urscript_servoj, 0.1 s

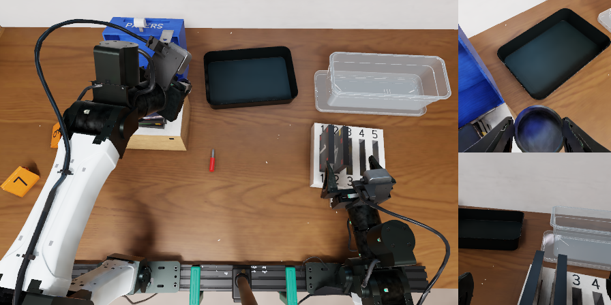R joints 6 1 1 -5 -1 -3, 243 -227 180, 99 10 -9, 10 -99 6, 91. L joints -10 81 70 -33 20 17, 392 137 253, 64 -42 -64, -56 -83 -2, 34. Camera 62 33 786, 32 0 -95, 1 -100 0
servoj([0.1043, 0.0239, 0.0178, -0.0816, -0.0161, -0.0543]) # right
rq_move(0) # right
servoj([-0.1679, 1.4182, 1.2262, -0.5681, 0.3427, 0.3026]) # left
rq_move(159) # left

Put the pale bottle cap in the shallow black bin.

servoj([-0.2443, 1.5154, 1.2490, -0.5178, 0.1742, 0.1336]) # left
rq_move(171) # left
